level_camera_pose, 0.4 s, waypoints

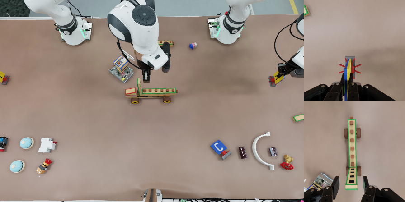R -38 748 405, -2 100 -1, 1 -1 -100, 48. L 661 852 460, -2 100 -1, -100 -2 10, 9. Camera 1038, -2 94 35, 100 2 0
R490687351498600499501499400048 L665713365498600499400498510009

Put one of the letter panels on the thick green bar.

R475687352498600500503500400047 L652706366500600500402500522001
